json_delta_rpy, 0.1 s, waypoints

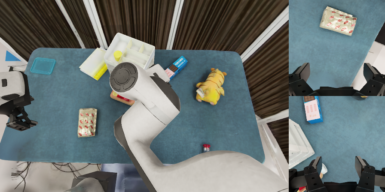R 432 -13 248, 28 -21 -94, -78 -62 -9, 54. L 299 396 336, 2 1 -100, -90 -44 -2, 85. Camera 186 -4 850, 37 4 -93, 8 -100 -1

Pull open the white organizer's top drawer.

{"right": {"position": {"x": 34.8, "y": 63.2, "z": -20.0}, "rotation": {"roll": -3.8, "pitch": -2.0, "yaw": 8.0}, "grip": 0.58}, "left": {"position": {"x": -1.1, "y": -1.3, "z": 0.0}, "rotation": {"roll": -0.3, "pitch": -0.1, "yaw": -0.4}}}
